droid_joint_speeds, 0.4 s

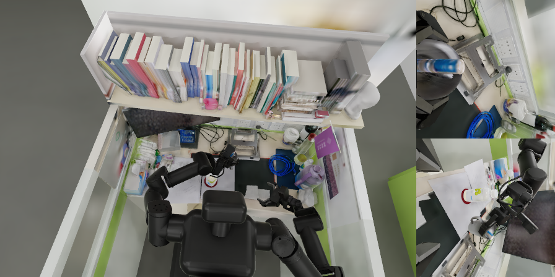R joints 50 -42 -25 -131 -27 7 48, 274 -235 201, 45 79 -42, 87 -50 0, 106. L joints -44 23 -63 -100 69 43 40, 492 -71 151, 64 -42 -64, -56 -83 -1, 85. Camera -101 50 1435, 48 3 -88, 9 -100 2

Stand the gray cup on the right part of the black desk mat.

[0.00, 0.00, 0.00, 0.00, 0.00, 0.00, 0.00, 0.00, -0.06, -0.22, -0.14, 0.19, -0.12, -0.01, -0.15, 0.59]
